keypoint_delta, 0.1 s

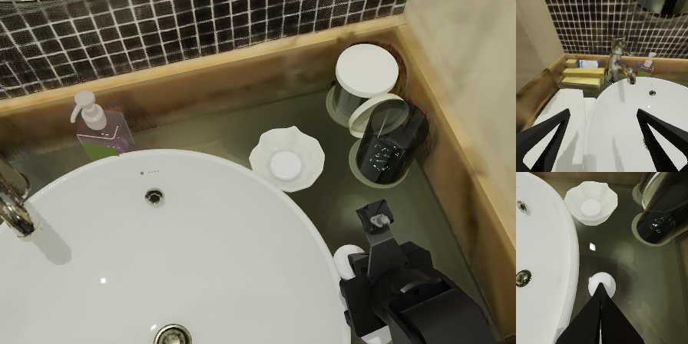R 119 596 174, -27 76 59, 92 3 39, 0. L -282 462 27, -36 36 86, 93 0 38, 99. Camera 622, 0 89 45, 100 0 0

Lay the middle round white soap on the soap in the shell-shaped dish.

R526507514507504497507503497
